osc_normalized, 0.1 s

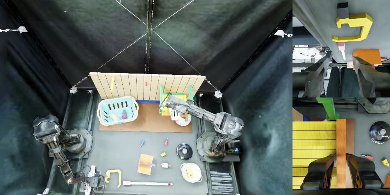R 172 -197 204, -1 -34 -94, -100 -1 1, 20. L -230 230 91, -7 -74 -66, 100 -9 0, 44. Camera -216 12 1228, 44 -1 -90, 2 -100 2

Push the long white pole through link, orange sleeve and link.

[0.008, -0.003, -0.007, 0.000, 0.000, 0.000, 1.00, 0.000, 0.000, 0.000, 0.000, 0.000, 0.000, -0.39]
